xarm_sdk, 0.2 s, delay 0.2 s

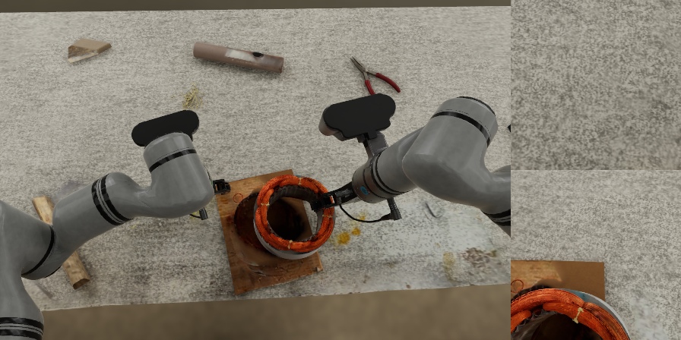R 372 -139 93, 10 14 -98, 32 -94 -10, 66. L 397 106 17, 20 5 -98, 28 -96 1, 66. Camera 173 -8 758, 35 2 -94, 5 -100 0
right.set_servo_cartesian([372.1, -138.8, 92.5, -174.0, -8.0, 17.9])
right.set_gripper_position(850)
left.set_servo_cartesian([396.9, 105.6, 17.0, 179.7, -11.8, 16.0])
left.set_gripper_position(850)

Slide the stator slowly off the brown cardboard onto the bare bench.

right.set_servo_cartesian([385.7, -178.8, 92.7, -177.1, -8.2, 16.5])
left.set_servo_cartesian([396.0, 105.7, 14.0, 179.7, -11.6, 16.0])
